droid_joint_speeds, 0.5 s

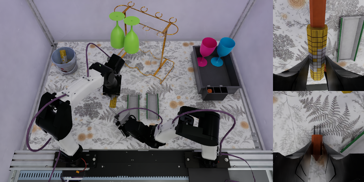R joints 75 108 40 41 21 11, 168 105 25, 56 71 -43, 78 -62 -1, 20. L joints -31 97 77 -54 -6 -26, 295 135 104, 31 -4 -95, -7 -100 2, 30. Camera -173 11 945, 50 1 -86, 1 -100 -1

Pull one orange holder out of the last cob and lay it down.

[0.00, 0.00, 0.00, -0.01, 0.00, 0.00, 0.55, 0.09, -0.04, -0.05, 0.04, 0.30, 0.74, 0.83]
